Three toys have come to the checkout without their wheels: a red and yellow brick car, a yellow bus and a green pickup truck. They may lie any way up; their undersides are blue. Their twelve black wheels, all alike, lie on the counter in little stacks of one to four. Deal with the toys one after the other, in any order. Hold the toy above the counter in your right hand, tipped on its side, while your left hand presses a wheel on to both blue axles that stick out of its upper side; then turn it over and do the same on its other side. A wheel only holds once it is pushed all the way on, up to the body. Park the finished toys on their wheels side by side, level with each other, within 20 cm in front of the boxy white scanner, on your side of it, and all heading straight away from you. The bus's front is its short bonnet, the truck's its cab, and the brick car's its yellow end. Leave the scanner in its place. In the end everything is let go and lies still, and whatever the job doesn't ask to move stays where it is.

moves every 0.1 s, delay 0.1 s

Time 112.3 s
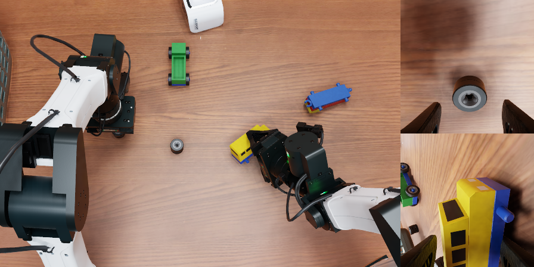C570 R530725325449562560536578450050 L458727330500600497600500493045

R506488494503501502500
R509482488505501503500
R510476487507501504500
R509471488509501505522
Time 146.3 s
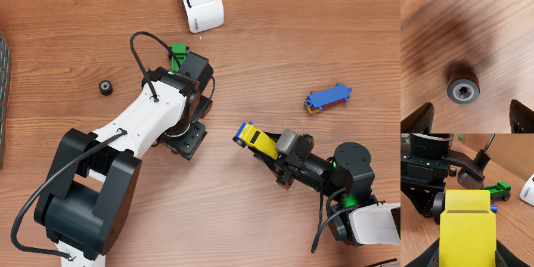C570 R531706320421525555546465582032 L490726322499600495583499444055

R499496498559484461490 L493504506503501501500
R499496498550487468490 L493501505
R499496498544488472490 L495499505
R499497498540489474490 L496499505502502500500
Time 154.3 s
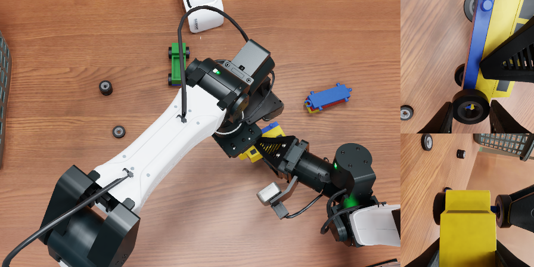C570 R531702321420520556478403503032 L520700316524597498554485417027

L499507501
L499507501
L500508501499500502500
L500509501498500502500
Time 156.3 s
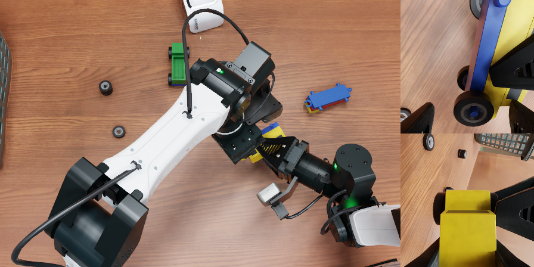C570 R531703321420520556477403503032 L520703317522597496554484418055

L493475502
R501502500 L492467505
R502506498 L482469512503497500500
R502506498 L469475518504493502500
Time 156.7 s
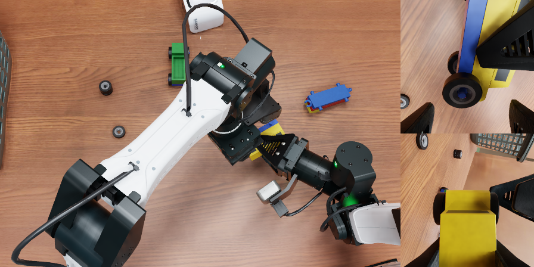C570 R530701322419518556478402501032 L517698315518598492554483418055

R502506498 L469481517504493502500
R502506498 L467487518505492503500
R502506498 L464492517506491504500
R502505498 L456498517506489507500
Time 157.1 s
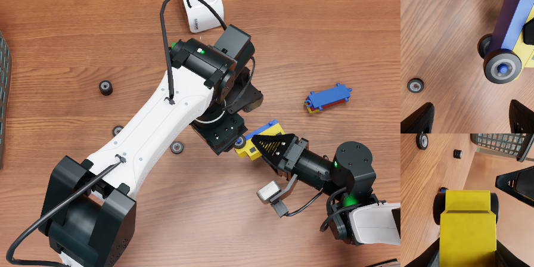C570 R530701322419518556478402501032 L509698318516598491561483423055

R502505498 L463496513506491506500
R501504498 L470504512506492506500
R501502499 L474512511506491506500
L471521510505489507500
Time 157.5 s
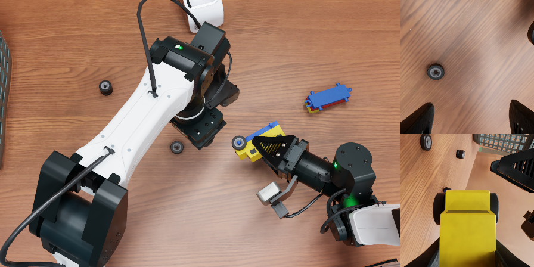C570 R531702321420520556478403503032 L499704321510599493568488428055

L475514508505490507500
L477517507504490507500
L479523508504490507500
L477530507503488508500
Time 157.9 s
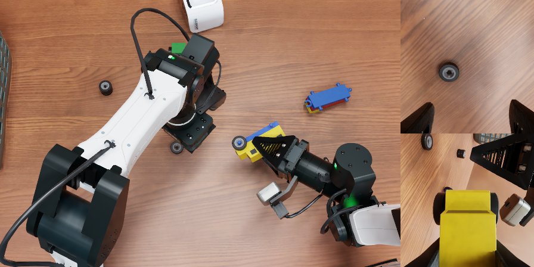C570 R531702321420520556478403503032 L495712322506600495573492432055

L479524506502490507500
L482524504501491507500
L486521505502493506500
L487521504501493505500
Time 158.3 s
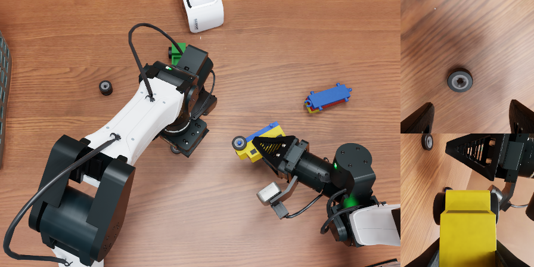C570 R531702321420520556478403503032 L491721323502600497578496438055

L487518503501494505500
L488514503501495504500
L489508504501495504500
L491506504501496503500
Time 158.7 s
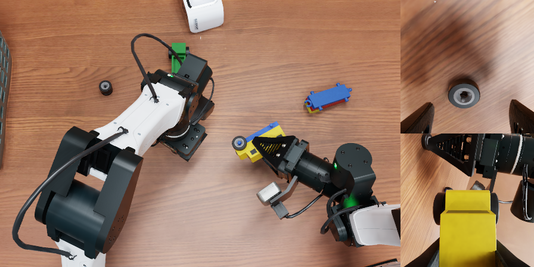C570 R531702321420520556478403503032 L490727323500600496580498439055

L493506504502496503500
L494506503501497502500
L494507501501497502500
L495507501501497502500
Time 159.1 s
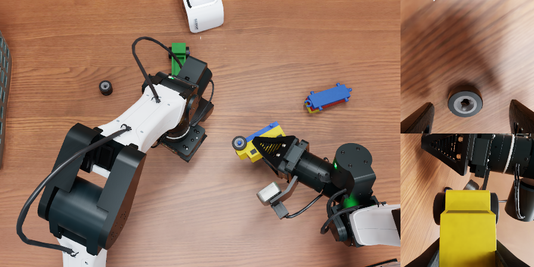C570 R531702321420520556478403503032 L490730323500600497580498440055

L495505501501497502500
L496502501501497502500
L495500502501498502500
L495499503501498502500
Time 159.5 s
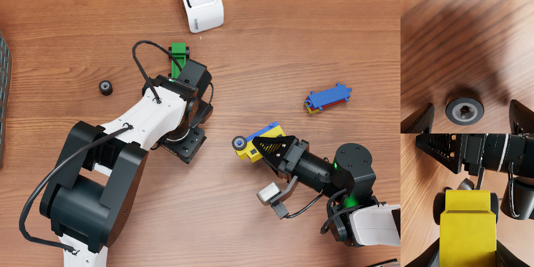C570 R531702321420520556478403503032 L490732322500600496581498441055

L495499503501498502500
L495499503501498502500
L496498503
L497498502
L498498502
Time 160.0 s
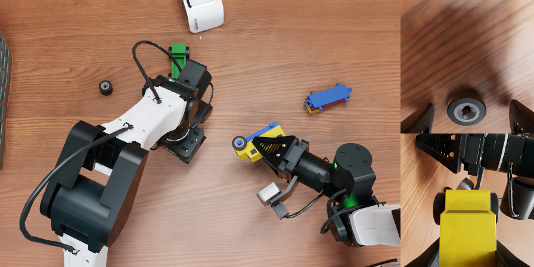C570 R531702321420520556478403503032 L490732323499600497581499442055

L498498502
L499498501
L499498501
L500498502
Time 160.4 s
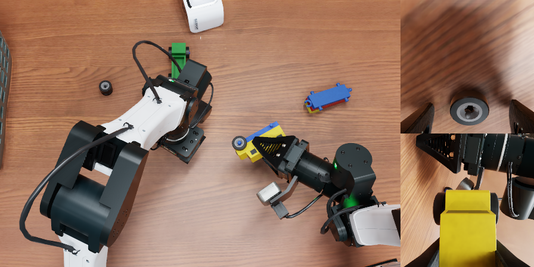C570 R531702321420520556478403503032 L489732323498600497582500442055

L500498502
L500499502
L500499502
L501499501
hold
L501499501
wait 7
L501499501500500500495
L501499500500500500495
L501499500500500500494
L500500499500500500494
L500500499500500500494
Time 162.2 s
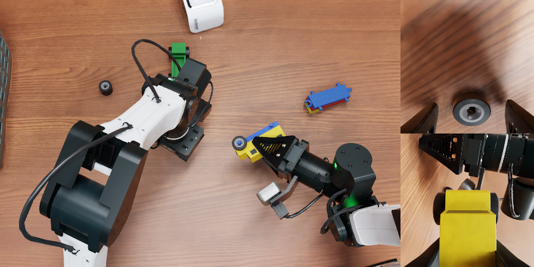C570 R531702321420520556478403503032 L489732323499600498582500442046

L500500499500500500494
L500500499500500500494
L500500499500500500494
L500500499500500500494
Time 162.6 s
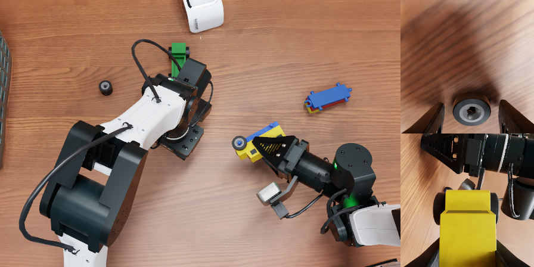C570 R531702321420520556478403503032 L489732323499600498582500442039

L500500499500500500494
L500500499500500500494
L499500499500500500494
L499500499500500500494
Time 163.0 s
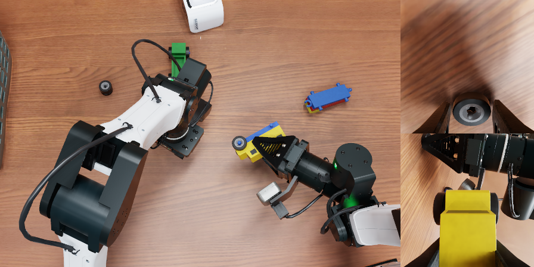C570 R531702321420520556478403503032 L489732323499600498582500442030

L499500498500500500494
L499500498500500500494
L499500498500500500495
L499500498500500500495
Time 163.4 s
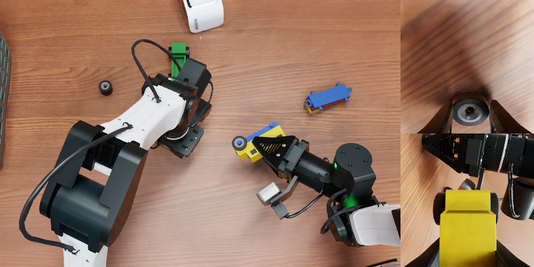C570 R531702321420520556478403503032 L489732323499600498582500442027

L502494503502500499507
L505487509504500498500
L506472504502499498500
L507458498500498498500
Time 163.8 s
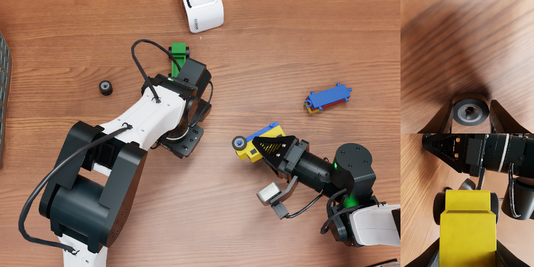C570 R531702321420520556478403503032 L489730322498600496582500442027

L518443504503497495500
L528435511506495492500
L537433511507494490500
L538433508506493489500
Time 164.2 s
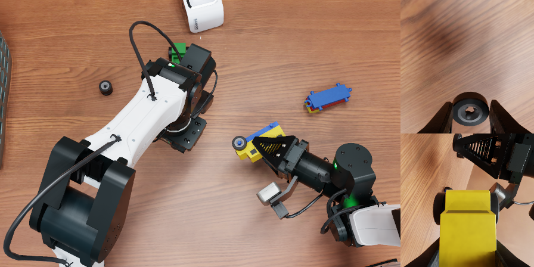C570 R531702321420520556478403503032 L492712322499600496584498446027

L540435506505493488500
L542436506504492488500
L546449505503493488500
L549464504502493488500
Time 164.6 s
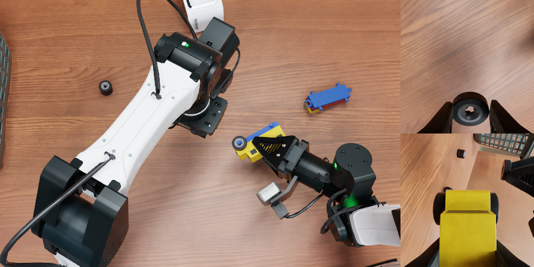C570 R531702321420520556478403503032 L503692323508600501587493451027

L547480501498493490500
L548495500496493492500
L550504501495493492500
L548507500496494493500
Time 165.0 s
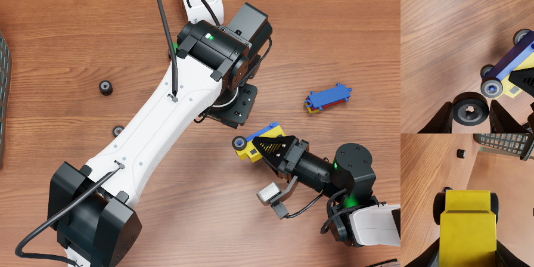C570 R531702321420520556478403503032 L515687323516599502588487455027

L537506501497496494500
L532507502498496494500
L529507503498497494500
L529508503498498495500
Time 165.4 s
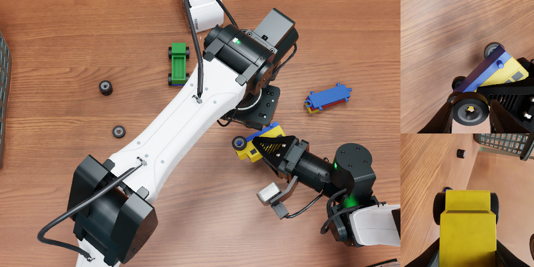C570 R531702321420520556478403503032 L525688322520598501590482460027

L527509502498498496500
L525508503498499496500
L520506503499499497500
L516507503499500497500
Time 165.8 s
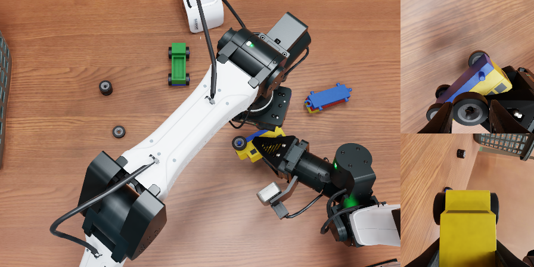C570 R531702321420520556478403503032 L531690322522597500590479462027

L514509503
L513512503
L512515501
L511517499
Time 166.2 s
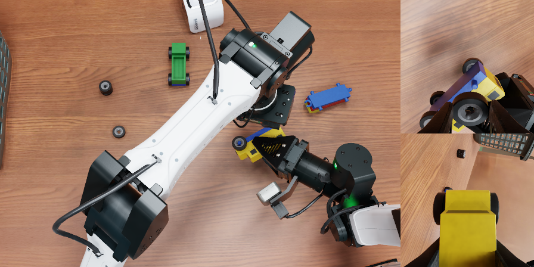C570 R531702321420520556478403503032 L533690323525597503590478462027

L508517497497501500500
L507515497497501501500
L507514498497501501500
L507511498
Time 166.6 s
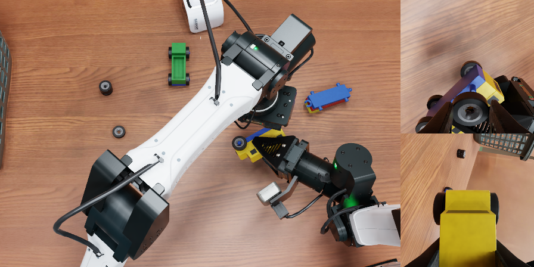C570 R531702321420520556478403503032 L533691323525597502590478463027

L507511499
L506509499
L504504500
L503499501
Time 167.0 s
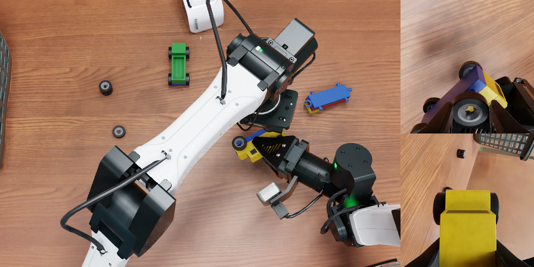C570 R531702321420520556478403503032 L534695322524597499590478462027

L502498501
L502498502
L501498501
L501498501
L501498501
L501498501
L501498501
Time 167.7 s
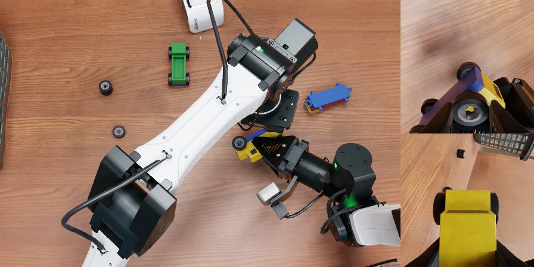C570 R531702321420520556478403503032 L535695322524597499590477462027

hold
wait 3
L500502501
L499503501
L500505501
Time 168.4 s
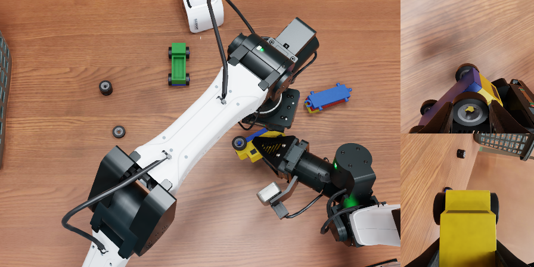C570 R531702321420520556478403503032 L535694323525597500590477462027

L500507501499500501500
L499511500498500502500
L499513499497500502500
L499509499
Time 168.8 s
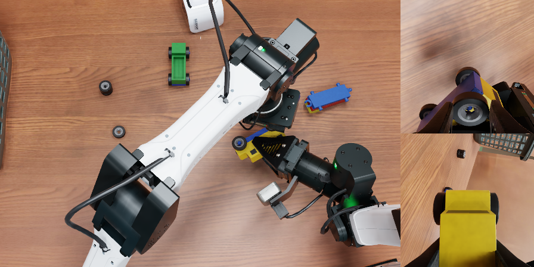C570 R531702321420520556478403503032 L536696323524597499590477462027

L499509499
L500512499497500502500
L501515499496500502500
L501514499497500502500
L500508499
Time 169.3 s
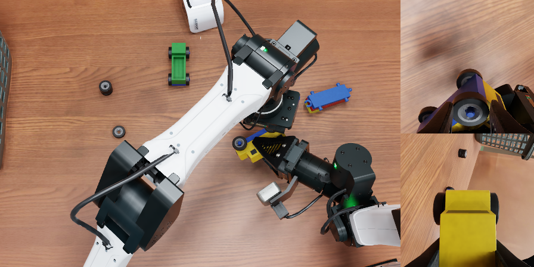C570 R531703321421521557477403504032 L536698323524597497590477463027

R499497501 L499506499
R499497501 L499506499
R498497500 L499506499
R498497500 L499506499
R499497501 L499506499
R499497501 L499506499
R499497501 L499506499
R499497500 L499506499
R499497500 L498504499
R499498500 L498503499
R499498500 L498503499499500501529
R499498500 L498503500499500501529
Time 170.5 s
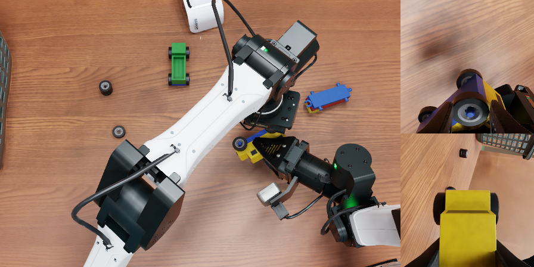C570 R531702321420520557478402503032 L536699323523597497590477463040

R500501501 L498502499499500501515
R502504502 L498498499
R503504504499503498490 L498494499
R503504504499503498490 L498493500
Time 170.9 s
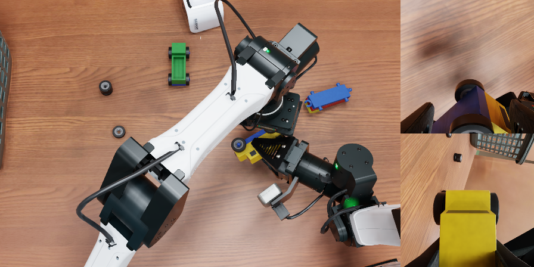C570 R530701320418518554479402501032 L536701323522597495590478463055

R503503504499503498490 L496486500
R503502504499503499490 L494479500
R503500503 L492469502
R502501503 L491462504502501498500
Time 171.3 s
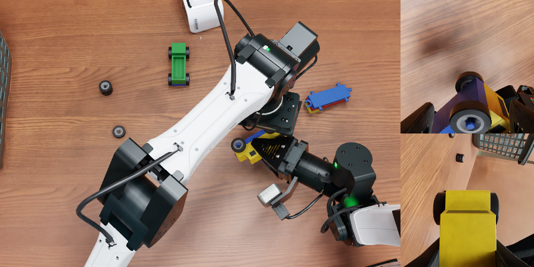C570 R530702321419520555478403502032 L535698322520598494591479464055

R501501501 L482464511506503498500
L472470518509505498500
L472479517508504499500
R499501498493501505490 L465479516510506501500
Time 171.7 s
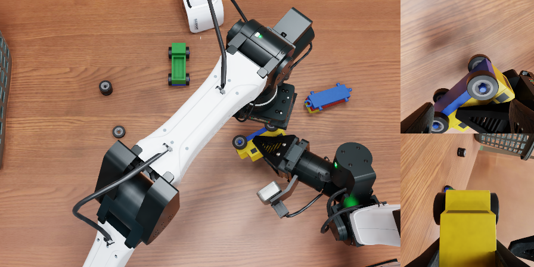C570 R531702322420520557477403502032 L530692324520598495590480462055

R499500498488502509490 L460482514511509503500
R500501499483503511490 L455485517512510504500
R500501499486503510490 L464486516512508503500
R499500498480504514490 L468488515511508503500
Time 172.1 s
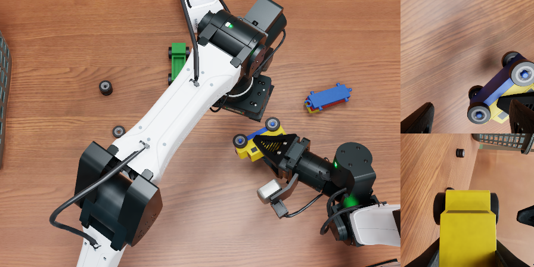C570 R531703322420521557483402512032 L519690328517599500588485456055

R499500498476505517490 L472490512510508504500
R499500499474505518490 L471491512510508504500
R500500499475505517490 L473491511510507503500
R499500499478504515490 L477489509509506503500
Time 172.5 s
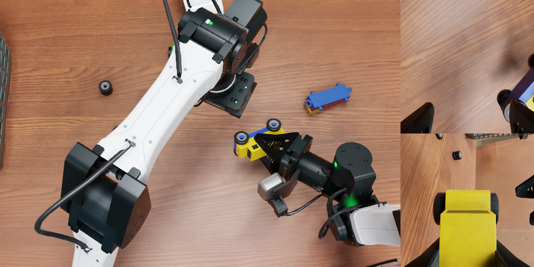C570 R531703322421522557500407536032 L511692332512599506585492448055

R499499498484503512490 L482488507508504502500
R499499499482503513490 L484488506507504501500
R499499499480504515490 L484489506506503501500
R499499499477505517490 L484488506506503501500
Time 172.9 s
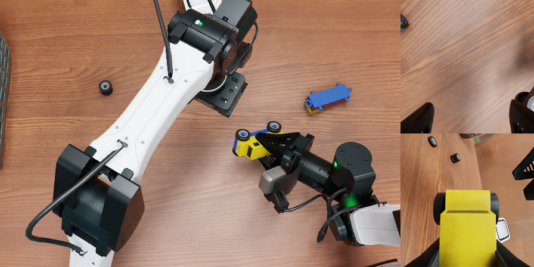C570 R531704321421523557513415552032 L507692334510599508583496445055

R499499498475505518490 L485488507507502501500
R499500498475505518490 L485488506507503501500
R499500498481504514490 L487488505506502501500
R499500498469506522490 L489488504505501500500
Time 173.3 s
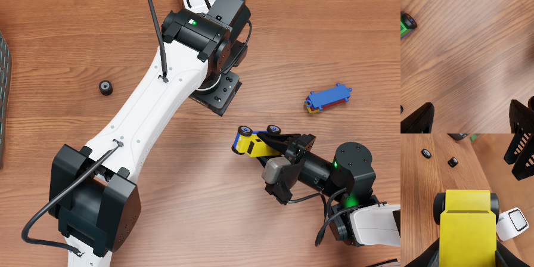C570 R531704321421523556526430566032 L505692335509599509582498443055

R499500498457509530490 L492488503505501500500
R499501498445512538490 L492488503505500499500
R499501498439513542490 L492488503505500499500
R499501498436514544490 L492487502504500499500
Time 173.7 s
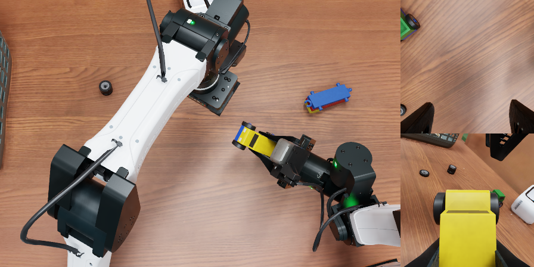C570 R531705320420524555548470582032 L504692335508599510582499443055

R499501498435514545490 L494488502504500499500
R499501498434515546490 L497493501
R499501498434515546490
R499501498434515546490
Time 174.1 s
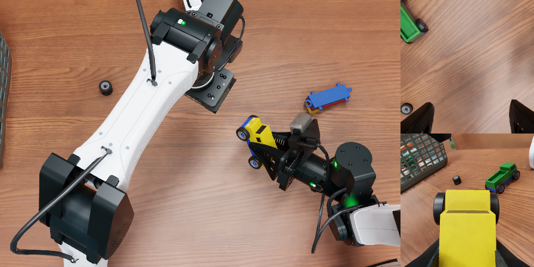C570 R529704319419524553557552564032 L503688336509599514582501443055

R499501498434515546490
R500501498443513539490
R500501498453510533490
R500501498470507521490
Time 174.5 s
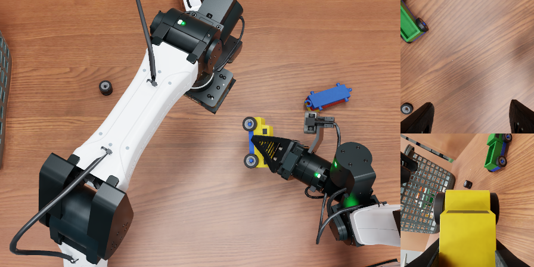C570 R529703318418523552537591518032 L503689336509599514582501443055

R499501498482503513490
R499501498491501506490
R499502498496500503490
R499501498
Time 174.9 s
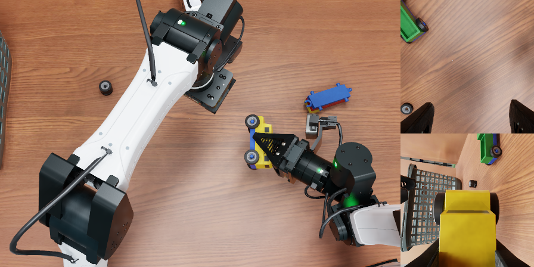C570 R529703318418522552524597497032 L503689336509599514582501443055

R499502498
R499503497
R500503497
R500504497
